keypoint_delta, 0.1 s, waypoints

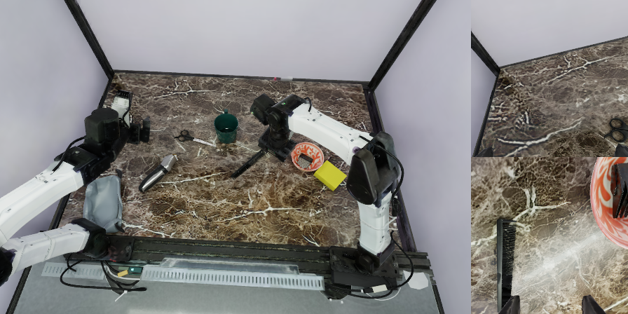R 139 767 427, 4 100 6, 78 0 -62, 49. L -308 647 488, 2 42 91, 97 21 -12, 91. Camera 866, 1 88 48, 100 -1 0

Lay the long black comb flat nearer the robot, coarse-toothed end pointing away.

R430531518500500489482500482 L500500500
